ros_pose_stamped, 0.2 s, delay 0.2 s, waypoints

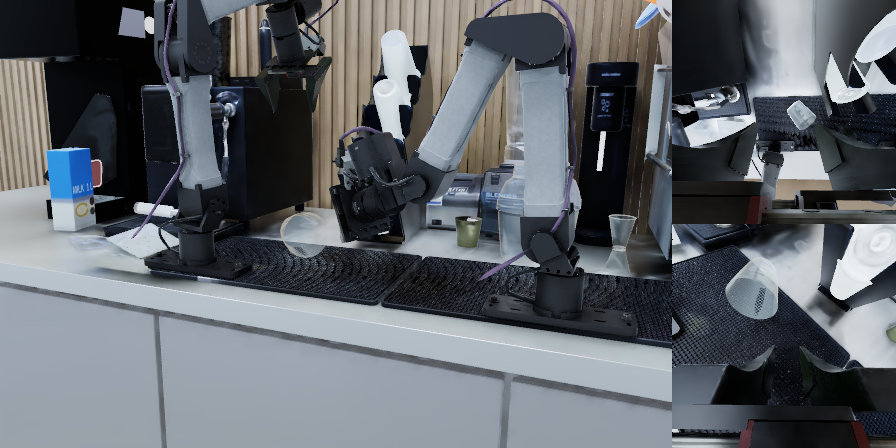R 136 58 72, 68 66 -32, 72 -67 17, 37. L 275 252 305, 48 1 -88, -1 -100 -2, 87. Camera -831 -329 306, 90 39 -21, 40 -92 0
right_pose: {position: {x: 0.1363, y: 0.0577, z: 0.0716}, orientation: {x: -0.724, y: -0.367, z: -0.559, w: 0.169}}
right_gripper: {position: 0.0365}
left_pose: {position: {x: 0.2754, y: 0.2518, z: 0.3046}, orientation: {x: -0.969, y: 0.006, z: -0.247, w: 0.007}}
left_gripper: {position: 0.0870}

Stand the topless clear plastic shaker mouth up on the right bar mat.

right_pose: {position: {x: 0.1388, y: 0.0871, z: 0.0676}, orientation: {x: -0.705, y: -0.369, z: -0.579, w: 0.178}}
right_gripper: {position: 0.0357}
